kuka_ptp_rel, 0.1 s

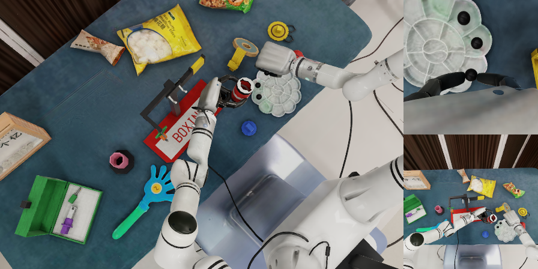R joints 33 -74 11 -100 -46 49 -62, 395 -279 45, -2 1 -100, 94 35 -2, 16, tips 2 103 114, -13 119 145, -18 69 92, -34 75 80, -51 77 69. L joints -76 -110 -12 -49 86 30 -66, 393 -147 119, -52 -83 -20, 86 -50 -13, 50, tips 0 92 125, 16 136 147, 20 69 88, 37 74 78, 53 77 69. Camera 256 158 1052, 13 -14 -98, -69 -73 1

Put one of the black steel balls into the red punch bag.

R: PTP_REL {A1 0.05, A2 0.04, A3 0.03, A4 -0.10, A5 0.04, A6 0.06, A7 -0.07}
R: GRIP(0.0)
L: GRIP(0.0)
